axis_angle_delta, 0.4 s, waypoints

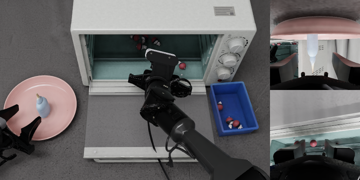R 498 -96 67, 73 -13 -67, 21 98 4, 43. L 376 258 72, 81 -50 -31, 52 85 1, 65. Camera -2 -10 894, 48 -1 -87, -1 -100 1

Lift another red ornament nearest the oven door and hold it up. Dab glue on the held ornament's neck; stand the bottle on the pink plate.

right position: 0.8 -1.0 1.8; rotation: -0.73 -0.68 0.02 4.8; gripper: 4.3
left position: 0.0 0.0 0.0; rotation: 0.30 0.09 -0.95 0.1; gripper: 6.6
